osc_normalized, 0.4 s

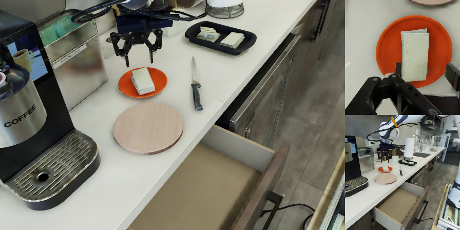R 670 57 291, 1 3 -100, 59 80 3, 66. Camera 108 590 790, 47 -56 -68, -79 -61 -5

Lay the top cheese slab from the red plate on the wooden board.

[0.003, -0.006, -0.004, 0.008, 0.001, 0.002, -0.50]
